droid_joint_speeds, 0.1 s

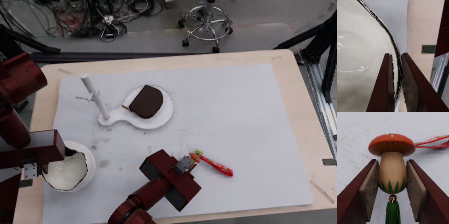R joints 154 -91 -114 -71 5 55 8, 525 -127 60, 68 20 -71, 28 -96 0, 22. L joints -58 115 57 -103 32 -16 -140, 174 37 110, -18 -14 -97, -94 30 13, 6. Camera 398 -234 736, 21 37 -90, 88 -48 1

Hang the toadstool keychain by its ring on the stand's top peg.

[0.10, 0.07, 0.00, -0.48, 0.18, 0.38, -0.41, 0.87, 0.00, 0.00, 0.00, 0.00, 0.00, 0.00, 0.00, 1.00]
